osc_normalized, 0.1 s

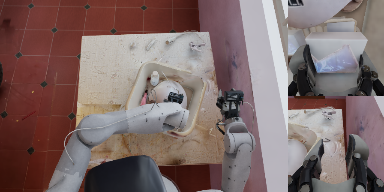R 467 -407 220, 97 -1 -23, -1 -100 0, 41. L 380 -177 75, 19 -7 -98, -33 -94 0, 81. Camera 76 -43 1206, 36 0 -93, -3 -100 -1

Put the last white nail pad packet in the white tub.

[0.000, 0.000, 0.000, 0.000, 0.000, 0.000, 0.37, -0.004, 0.000, -0.021, 0.000, 0.000, 0.000, -0.03]
